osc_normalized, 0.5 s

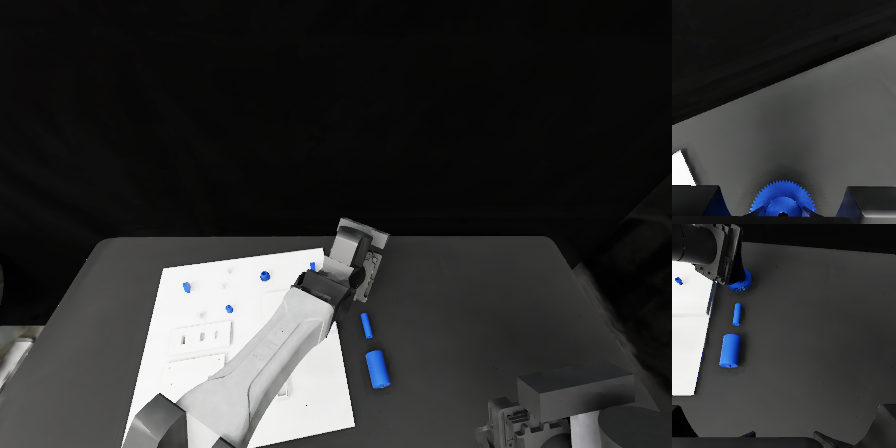R 254 -201 165, 68 11 -72, 15 -99 0, 49. L 547 -44 37, 66 -35 -67, -46 -89 0, 30. Camera 217 17 621, 65 -3 -76, -2 -100 2

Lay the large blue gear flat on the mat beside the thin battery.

[0.000, 0.000, 0.000, 0.000, 0.000, 0.000, -0.33, 0.000, 0.003, -0.012, 0.000, 0.000, 0.000, 1.00]
